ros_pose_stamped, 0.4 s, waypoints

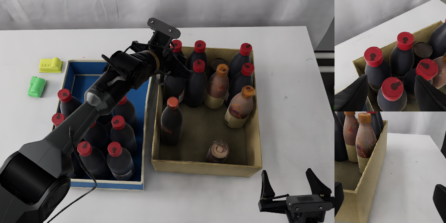R 180 -294 166, 97 2 -26, 3 -100 2, 100. L 477 -31 244, 64 -43 -64, -57 -82 -1, 53. Camera -3 0 865, 46 -2 -89, -2 -100 1
right_pose: {position: {x: 0.1804, y: -0.2940, z: 0.1662}, orientation: {x: -0.792, y: -0.016, z: -0.610, w: 0.001}}
right_gripper: {position: 0.0996}
left_pose: {position: {x: 0.4772, y: -0.0314, z: 0.2440}, orientation: {x: 0.863, y: -0.272, z: 0.408, w: 0.122}}
left_gripper: {position: 0.0535}

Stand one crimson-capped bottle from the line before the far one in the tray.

right_pose: {position: {x: 0.1805, y: -0.2942, z: 0.1664}, orientation: {x: -0.792, y: -0.016, z: -0.610, w: 0.000}}
right_gripper: {position: 0.0998}
left_pose: {position: {x: 0.4719, y: -0.0290, z: 0.2244}, orientation: {x: 0.876, y: -0.276, z: 0.379, w: 0.114}}
left_gripper: {position: 0.0537}
